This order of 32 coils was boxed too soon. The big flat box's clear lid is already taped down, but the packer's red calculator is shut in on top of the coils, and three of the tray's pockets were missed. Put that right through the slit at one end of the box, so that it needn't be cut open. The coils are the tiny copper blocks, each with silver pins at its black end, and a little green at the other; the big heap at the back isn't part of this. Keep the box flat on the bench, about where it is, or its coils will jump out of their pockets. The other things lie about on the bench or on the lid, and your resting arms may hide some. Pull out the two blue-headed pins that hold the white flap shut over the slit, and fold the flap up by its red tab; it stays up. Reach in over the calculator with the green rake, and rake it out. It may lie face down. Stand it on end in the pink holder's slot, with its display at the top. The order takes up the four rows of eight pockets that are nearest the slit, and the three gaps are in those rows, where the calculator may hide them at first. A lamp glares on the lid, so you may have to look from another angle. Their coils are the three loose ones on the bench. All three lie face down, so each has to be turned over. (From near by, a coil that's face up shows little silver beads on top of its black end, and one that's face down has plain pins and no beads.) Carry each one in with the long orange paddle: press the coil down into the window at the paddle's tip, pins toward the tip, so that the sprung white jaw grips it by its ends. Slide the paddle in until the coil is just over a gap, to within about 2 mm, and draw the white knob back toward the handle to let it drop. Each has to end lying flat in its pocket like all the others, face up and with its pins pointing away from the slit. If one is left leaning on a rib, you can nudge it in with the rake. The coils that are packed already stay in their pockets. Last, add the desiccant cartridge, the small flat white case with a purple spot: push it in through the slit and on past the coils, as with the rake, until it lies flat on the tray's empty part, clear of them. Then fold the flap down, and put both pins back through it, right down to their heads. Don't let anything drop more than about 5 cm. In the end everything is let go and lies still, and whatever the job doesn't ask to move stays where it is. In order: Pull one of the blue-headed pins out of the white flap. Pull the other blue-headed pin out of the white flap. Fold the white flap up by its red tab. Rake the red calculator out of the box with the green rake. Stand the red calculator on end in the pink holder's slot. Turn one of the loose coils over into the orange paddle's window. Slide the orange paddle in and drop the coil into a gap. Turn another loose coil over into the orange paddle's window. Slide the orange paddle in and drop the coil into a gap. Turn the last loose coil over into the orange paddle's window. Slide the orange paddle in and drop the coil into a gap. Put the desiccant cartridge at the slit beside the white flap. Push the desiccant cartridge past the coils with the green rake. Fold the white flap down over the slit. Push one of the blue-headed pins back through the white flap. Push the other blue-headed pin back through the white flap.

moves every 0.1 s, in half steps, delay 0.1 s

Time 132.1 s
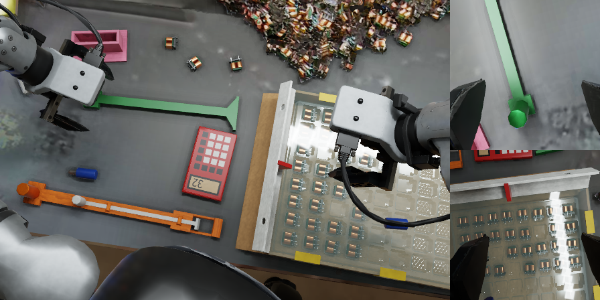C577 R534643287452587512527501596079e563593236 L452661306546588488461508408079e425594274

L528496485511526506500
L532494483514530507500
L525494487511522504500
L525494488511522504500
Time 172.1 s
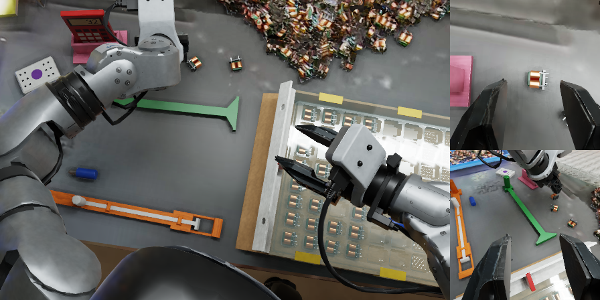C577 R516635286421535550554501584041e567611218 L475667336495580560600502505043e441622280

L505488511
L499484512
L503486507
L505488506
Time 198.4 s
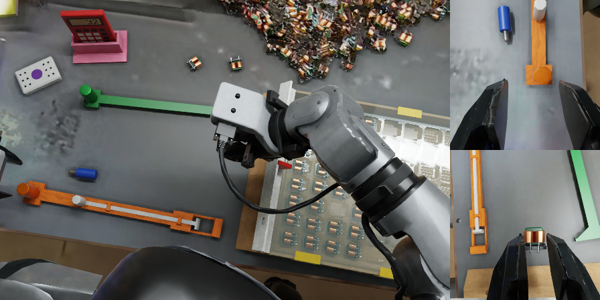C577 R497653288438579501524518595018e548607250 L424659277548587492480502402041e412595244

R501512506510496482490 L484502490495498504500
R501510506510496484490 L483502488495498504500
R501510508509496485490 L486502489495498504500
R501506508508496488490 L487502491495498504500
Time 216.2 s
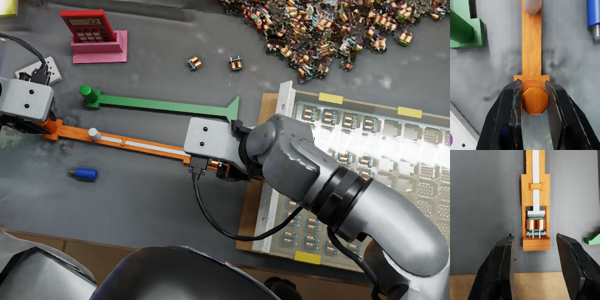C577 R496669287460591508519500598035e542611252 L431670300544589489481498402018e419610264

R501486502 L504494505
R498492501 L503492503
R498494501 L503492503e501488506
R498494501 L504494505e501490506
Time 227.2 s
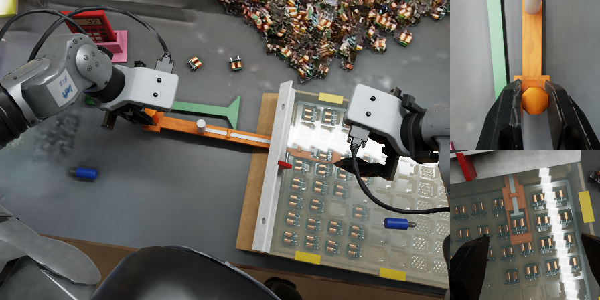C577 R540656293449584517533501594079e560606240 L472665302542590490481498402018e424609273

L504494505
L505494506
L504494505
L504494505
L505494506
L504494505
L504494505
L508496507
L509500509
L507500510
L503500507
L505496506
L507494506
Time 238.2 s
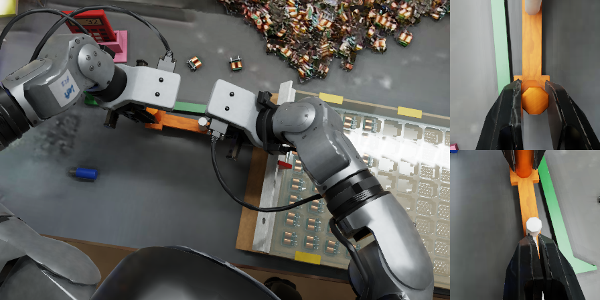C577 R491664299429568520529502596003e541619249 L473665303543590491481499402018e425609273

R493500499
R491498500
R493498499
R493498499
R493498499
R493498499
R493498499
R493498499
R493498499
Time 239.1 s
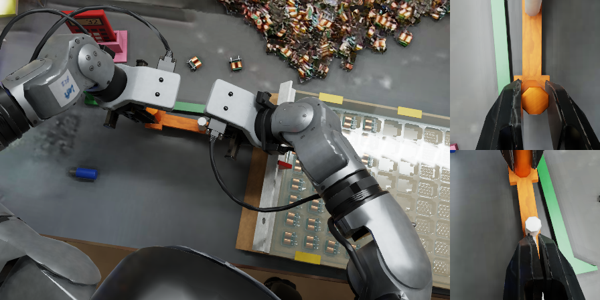C577 R491664300430568520529502596003e541619249 L473665303543590491481499402018e425609273

R496498500
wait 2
R506494499
R514490498
R512478497501500502540
R510468498501500502540
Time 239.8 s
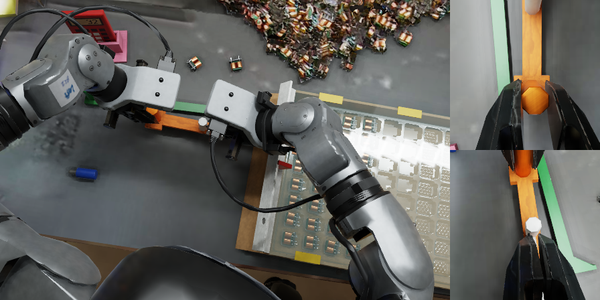C577 R492663299430568520528501596010e542619249 L473665303543590491481499402018e425609273

R506462499499500503540
R508460499499502503540
R506472499499502503530
R514480496497502499514 L496498502
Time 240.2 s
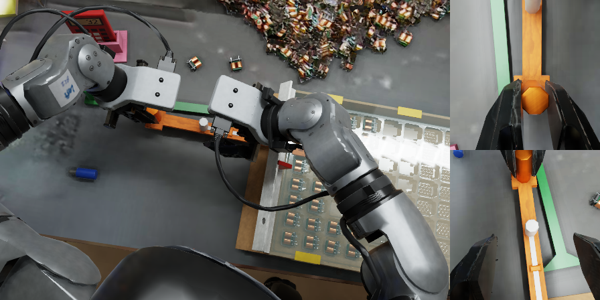C577 R493658299430568520528500596070e544616248 L473665303543590491481499402018e425609273

R523482496498502496500 L492496501
R531480495498502495500 L490494502
R532480492498502495500 L488494503
R530480493498504495500 L489494501
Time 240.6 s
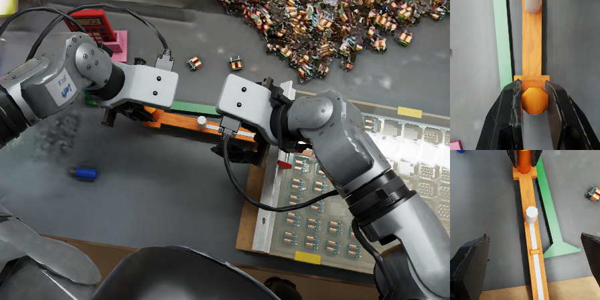C577 R497656298432571520528500596078e547614248 L472664304543590492480501402018e424609273

R530480493496504495500 L483496501
R530480493496504495500 L477498502
R530480493498502495500 L476500504498498501490
R532482492498502495500 L474500505
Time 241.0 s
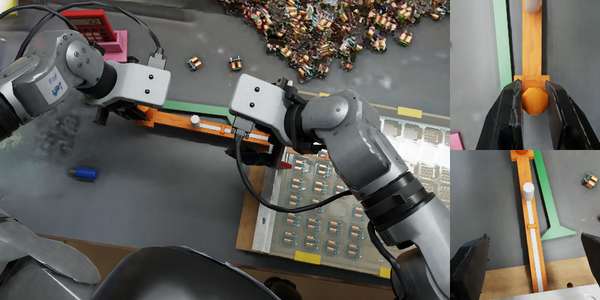C577 R502654297436575519529501596078e550612247 L470664304543590492480500402018e423607272

R532482492498502495500 L474498505
R523486496 L481498502
R523486496499504498500 L482498504
R526484495498504496500 L479500503
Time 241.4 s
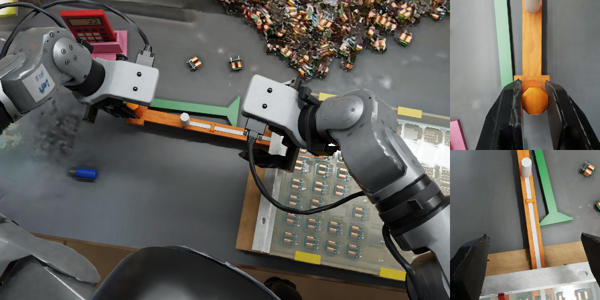C577 R506652295439577518529501596078e553609245 L466664304542590491480500402018e422606271

R532480494498504495500 L473500503
R532480494498502495500 L471498504
R534482493498504495500 L472498506
R523486496 L483498506
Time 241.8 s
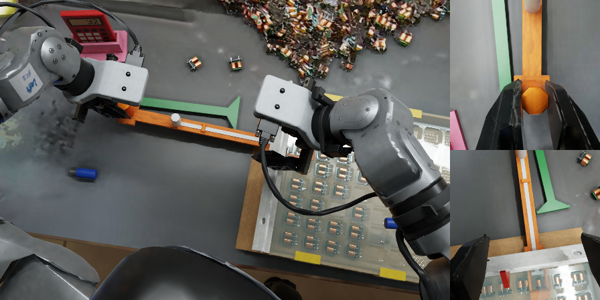C577 R511650294442580518530501595078e555607244 L462664305542590491480500402018e422604270

R523486496498504496500 L482498504
R526484495498502496500 L477498504
R534482493498502495500 L471498504
R536484492497504493500 L472498506501496502490
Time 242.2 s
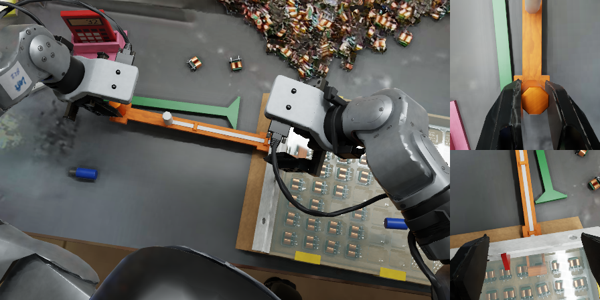C577 R515648293445582517530501595078e557605243 L459663305543590491480500402018e421604269

R536484492497504493500 L469498505
R536484492497504493500e510492489 L471498504
R536484492497504493500e510494489 L472498506
R538482496499504494500 L472498506
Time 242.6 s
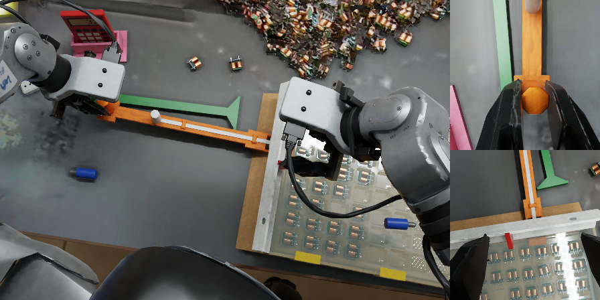C577 R520646291448584515530502595078e559602241 L455663306542590491480500402018e421602269

R542482496499506492500 L470498507
R540482497500506491500 L469498505
R527484501502504495500 L465498505
R516492501 L463500501
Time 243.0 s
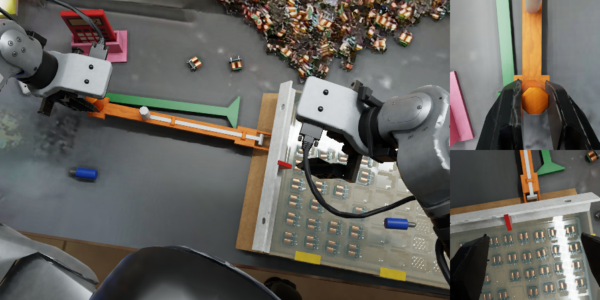C577 R525643290452586514532502595078e560601240 L451663307542590492480500402018e421602268

R510496502 L461500502
R511496504 L466500502
R511496504 L466500498
R511496504 L465500492
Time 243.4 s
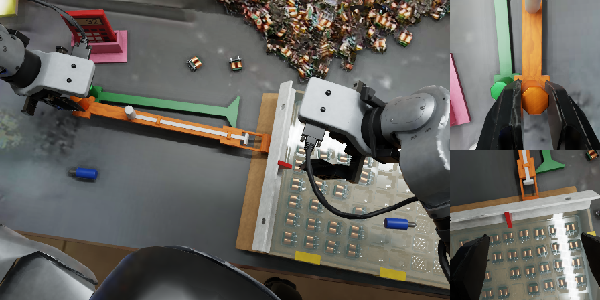C577 R525643289452587514531502595078e561600240 L445663307542590492480500402018e420602268

R511496504 L464500488
R511496504 L469498494499498498490e494508492
R508496503 L469498494e494510492
R505496502 L465498492
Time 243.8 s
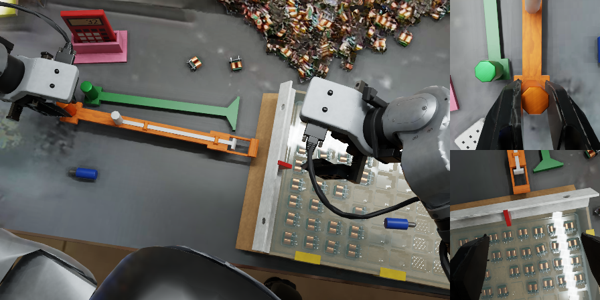C577 R526643289452587515532502595078e561600239 L440664305544590491481499402018e419603267

R505496502 L462500489499500503490
R505496502 L469498490
R503496503 L478498495501498497490
R503496503 L478502490
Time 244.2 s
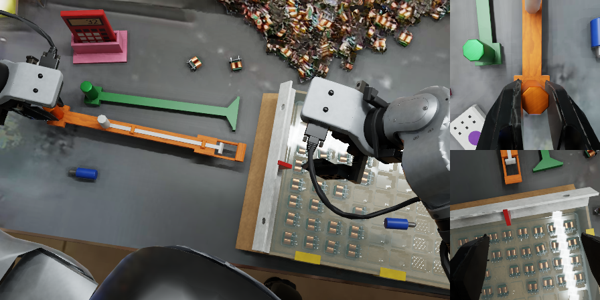C577 R526643289452587515532502595078e561600239 L435664303543590490480499402018e419604265

R503496503 L480502494
R503496503 L476504491
R503496503 L478506490
R503498503 L478506490497496499490
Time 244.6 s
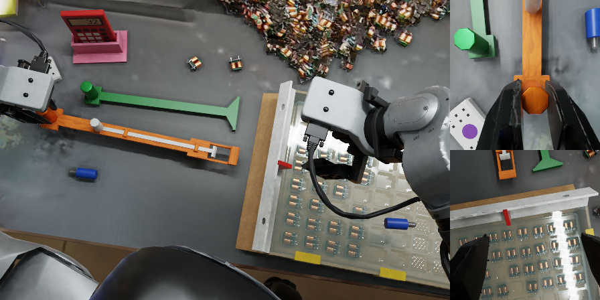C577 R526643290452587515532501595078e561600239 L433664302544589491480500402018e418605265

L483504492
L487506495
L489508496
L489512496
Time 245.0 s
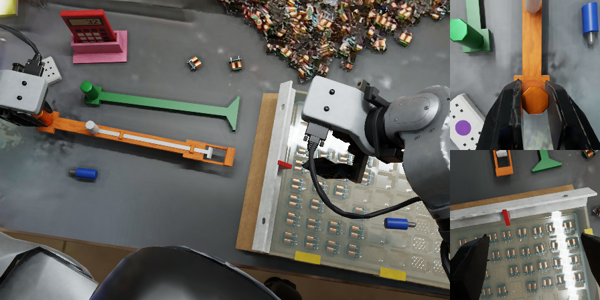C577 R526643290452587515532501595078e561600239 L432665302546588491480500402018e418606264

L486516493
L488516492
L488510492
L488510492
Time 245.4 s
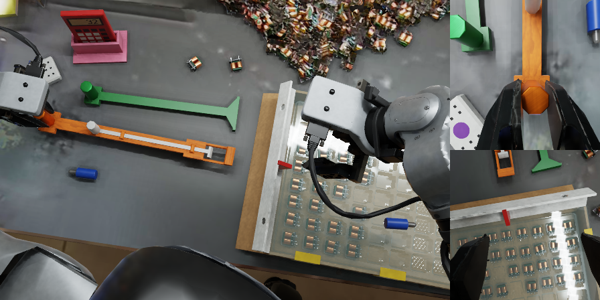C577 R526643290452587515532501595078e561600239 L432667302546588491480501402018e419608264

L490512493
L490514493
L490516493
L490516493
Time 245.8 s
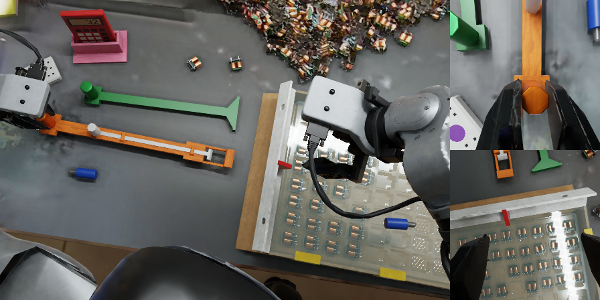C577 R526643290452587515532501595078e561600239 L432668301546588491480500402018e419609264

L489514494
L488510492
L489506494
L490504493
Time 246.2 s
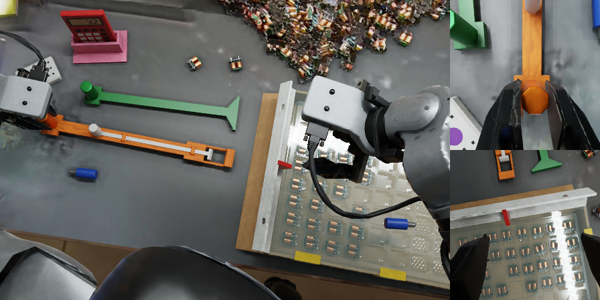C577 R526643290452587515532501595078e561600239 L431670302546588491480501402018e419611265

L490504493
L492504493
L492504493
L490504493
L488504492
L490504493
L490504493
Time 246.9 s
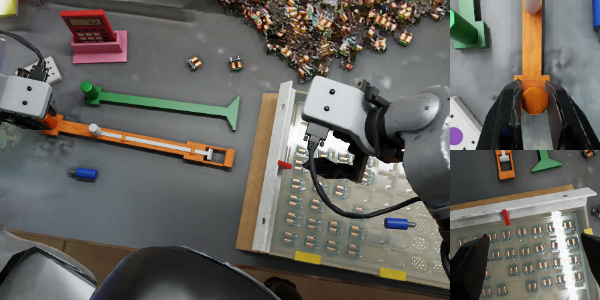C577 R526643290452587515532501595078e561600239 L431670302546588491480501402018e419611265

L490504493
L490504493
L492504493
L492504493497500503523
L490504493497500503523
L488504492497498503518
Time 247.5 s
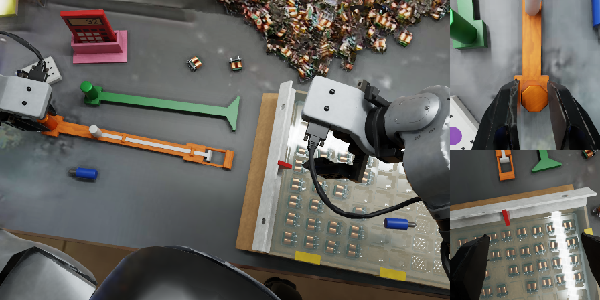C577 R526643290452587515532501595078e561600239 L431670301546588491480500402030e419611265

L490504493
L490504492
L490502493
L490502493
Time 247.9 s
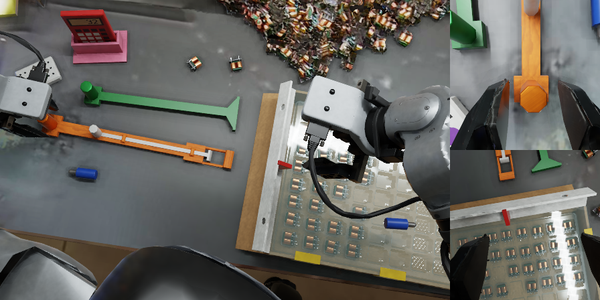C577 R526643290452587515532501595078e561600239 L431670301546588491480500402040e419610265

L489490494
L487478495
L488470499
L491468500
L491474500
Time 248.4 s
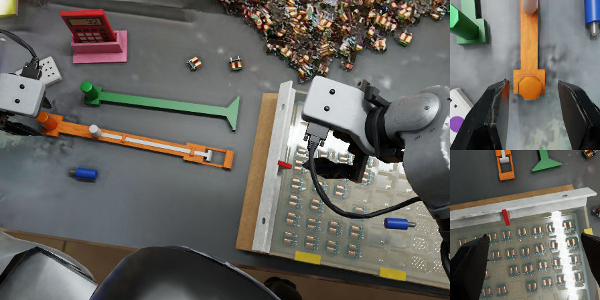C577 R526643290452587515532501595078e561600239 L430666301545589491480500402040e419607264

L501476502
L511476504497494499500
L515476504497494499500
L519476507499492498500
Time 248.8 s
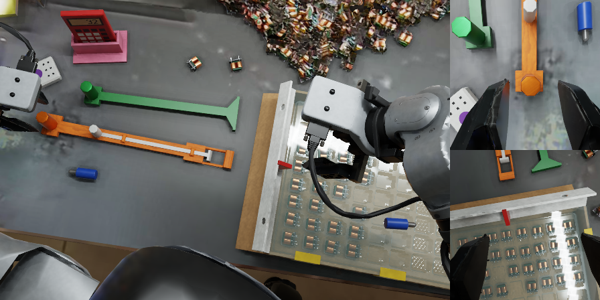C577 R526643290452587515532501595078e561600239 L431661301545589490480499402040e418603264

L511484506499494498500
L517492508499494498500
L522496510498492496500
L524498509497492499500
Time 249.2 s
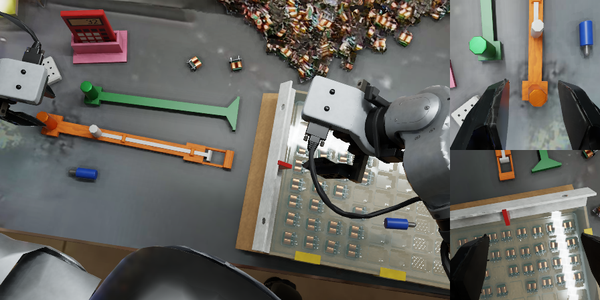C577 R526643290452587515532501595078e561600239 L435659303546588491482500402040e418599265

L526498510497490499500
L526498510497490499500
L526500510497490499500
L526500510497492499500
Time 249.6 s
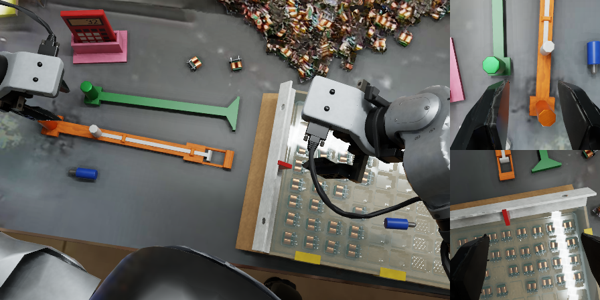C577 R526643290452587515532501595078e561600239 L440658305548587493485500401040e419598266

L516502506498494501500
L513504505498494501500
L515504504496492502500
L521502508498492501500
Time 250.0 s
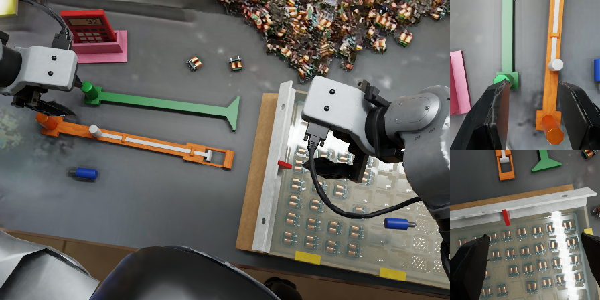C577 R526643290452587515532501595078e561600239 L445657307550586495488501401040e419598266

L522506505496492502500
L523504507498492501500
L523506507496492502500
L522508505496492502500
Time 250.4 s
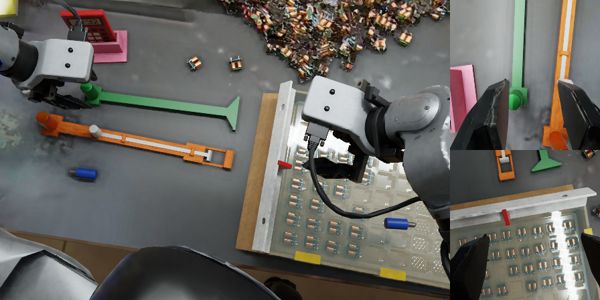C577 R526643290452587515532501595078e561600239 L451657309551586497491501400040e420599267

L512508503496494502500
L510510502495494504500
L516506506496494502500
L523506507496494502500
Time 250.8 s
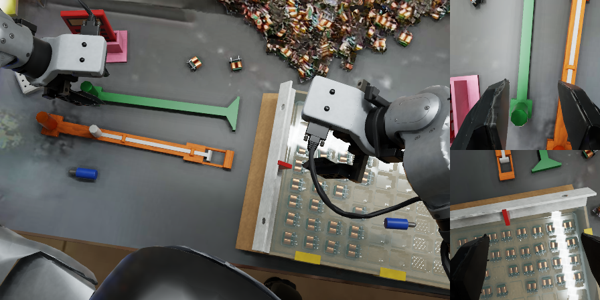C577 R526643290452587515532501595078e561600239 L455657311552585498494501400040e420601268

L520508506496492502500
L522510505496492502500
L520510506496492502500
L523508507498494501500
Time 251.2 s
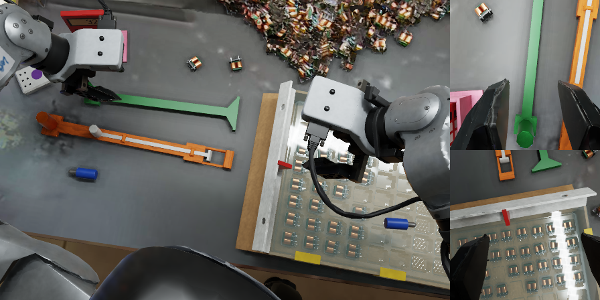C577 R526643290452587515532501595078e561600239 L461657312554584499498500400040e421604270

L513506505499494503500
L513508505499494503500
L519506507499494503500
L525506511498494501500
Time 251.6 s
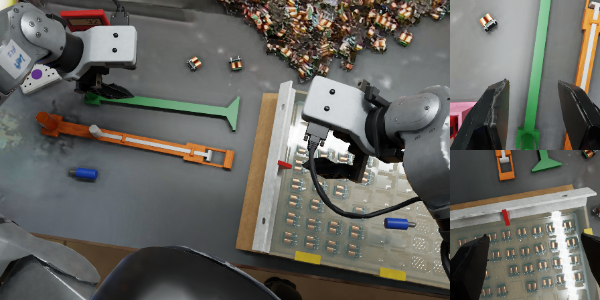C577 R526643290452587515532501595078e561600239 L465657314554584501500500400040e423606271

L524508509498494501500
L524510509498494501500
L524508509499494503500
L525508511499494503500
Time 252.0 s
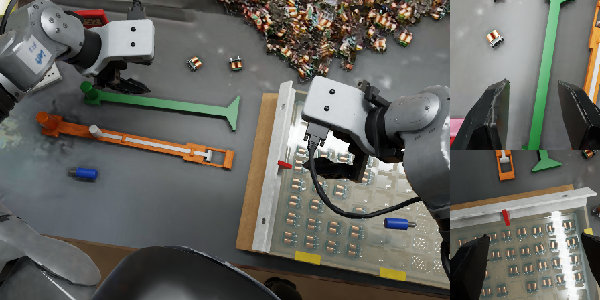C577 R526643290452587515532501595078e561600239 L471657316556583502503500400040e425609273

L514508507499494503500
L514508507
L517508508498494501500
L526508510
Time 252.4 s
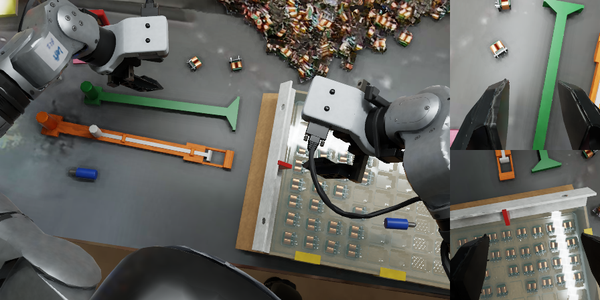C577 R526643290452587515532501595078e561600239 L475658317556583503506500400040e428611276

L523510512498492501500
L524508513501492502500
L523510512501492502500
L524508513500494500500
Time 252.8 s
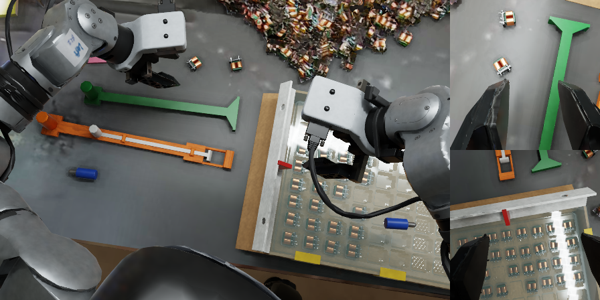C577 R527643290452587515532501595078e561600239 L481659319557582505509499400040e431614278

L515506509
L516508510501494502500
L520510511501494502500
L527510512
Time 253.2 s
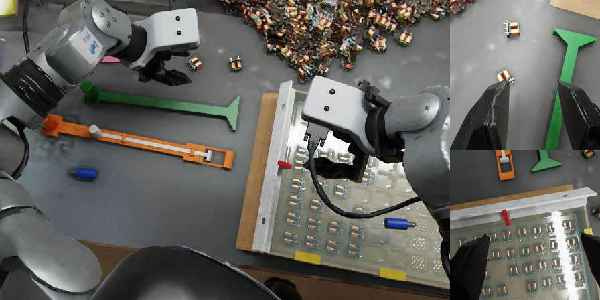C577 R527643290452587515532501595078e561600239 L485660320558581506511499401040e434615280

L524510513500494500500
L524510513500494500500
L524510513500492500500
L524508513501494502500
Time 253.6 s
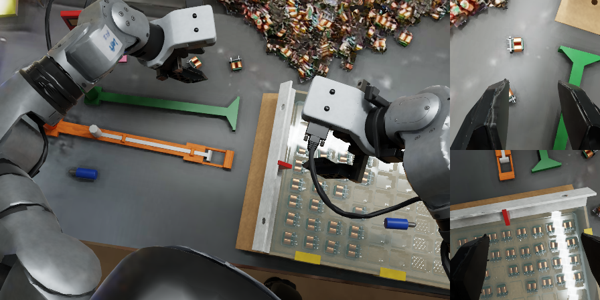C577 R527643290452587515532501595078e561600239 L491661322559580507514499401040e438618281

L518508510
L515508509501496502500
L515510509
L518508510503496501500
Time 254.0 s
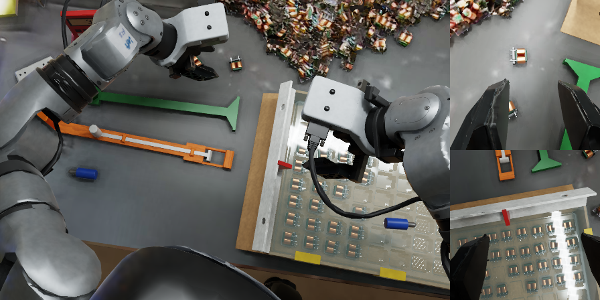C577 R527643290452587515532501595078e561600239 L495662323559580509517498401040e442619283

L513508509
L512508508501498502500
L512506508500498500500
L512506508
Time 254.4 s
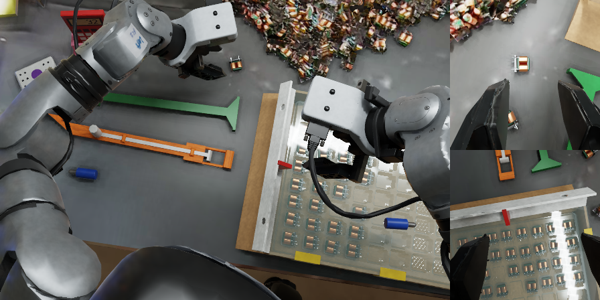C577 R527643290452587515532501595078e561600239 L497664324559580510519498402040e444620283

L511504506
L511502506503498501500
L511502506
L511504506
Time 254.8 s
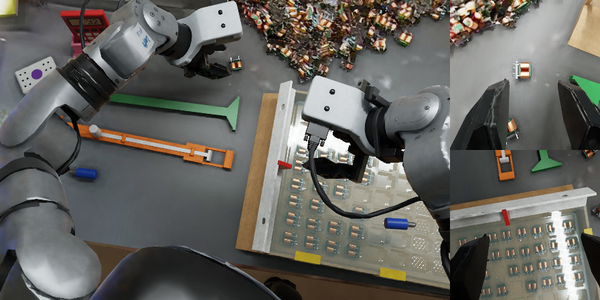C577 R527643290452587515532501595078e561600239 L499665325559580510520498402040e446621284

L511504506
L511504504503500501500
L511502506
L513502505503500501500
